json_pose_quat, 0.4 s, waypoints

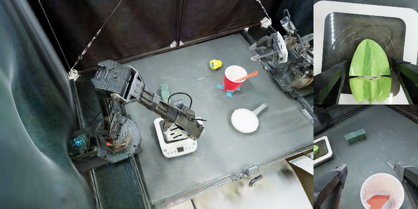R 64 -158 252, 39 86 -33, 86 -47 -18, 59. L -65 211 53, 49 1 -87, 3 -100 0, 55. Camera -387 427 886, 48 -18 -86, -35 -94 0
{"right": {"position": [0.064, -0.158, 0.252], "rotation": [0.358, -0.727, -0.371, -0.453], "gripper": 0.059}, "left": {"position": [-0.065, 0.211, 0.053], "rotation": [0.004, -0.968, -0.015, -0.251], "gripper": 0.055}}

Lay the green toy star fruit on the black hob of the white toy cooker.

{"right": {"rotation": [0.359, -0.727, -0.371, -0.453]}, "left": {"position": [-0.067, 0.213, 0.054], "rotation": [0.007, -0.967, -0.014, -0.252], "gripper": 0.059}}
